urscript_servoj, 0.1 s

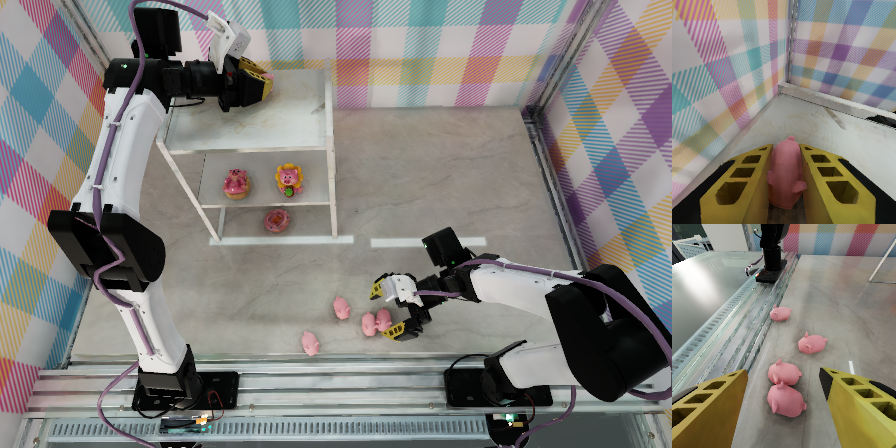R joints 26 81 26 -16 -60 -68, 135 -82 66, -23 85 -48, 97 25 -2, 72. L joints -5 113 124 -49 55 29, 479 132 361, 39 -85 -36, -89 -44 7, 23. Camera -107 1 854, 50 1 -87, -1 -100 -1
servoj([0.4498, 1.4072, 0.4477, -0.2856, -1.0436, -1.1873]) # right
rq_move(58) # right
servoj([-0.0817, 1.9696, 2.1625, -0.8522, 0.9522, 0.5028]) # left
rq_move(193) # left

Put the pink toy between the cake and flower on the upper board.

rq_move(56) # right
servoj([-0.1122, 2.0726, 2.3107, -0.9672, 0.9854, 0.6238]) # left
rq_move(199) # left
